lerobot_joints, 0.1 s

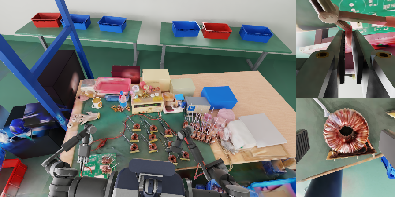R joints -62 82 60 -103 28 125 51, 373 -185 70, -6 2 -100, -19 -98 0, 74. L joints -106 -52 127 -98 -67 128 -40, 201 525 61, -74 6 -67, -7 -100 -2, 8. Camera -114 9 1329, 66 4 -75, 9 -100 3
{"right_j1.pos": -61.5, "right_j2.pos": 82.1, "right_j3.pos": 59.9, "right_j4.pos": -103.4, "right_j5.pos": 27.6, "right_j6.pos": 124.9, "right_j7.pos": 51.0, "right_grip.pos": 98, "left_j1.pos": -105.7, "left_j2.pos": -51.7, "left_j3.pos": 127.4, "left_j4.pos": -98.3, "left_j5.pos": -67.1, "left_j6.pos": 128.4, "left_j7.pos": -39.7, "left_grip.pos": 10}

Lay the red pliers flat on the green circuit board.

{"right_j1.pos": -61.1, "right_j2.pos": 81.3, "right_j3.pos": 58.8, "right_j4.pos": -103.8, "right_j5.pos": 29.0, "right_j6.pos": 124.1, "right_j7.pos": 52.2, "right_grip.pos": 99, "left_j1.pos": -103.2, "left_j2.pos": -51.0, "left_j3.pos": 127.7, "left_j4.pos": -99.6, "left_j5.pos": -65.9, "left_j6.pos": 127.0, "left_j7.pos": -39.3, "left_grip.pos": 0}
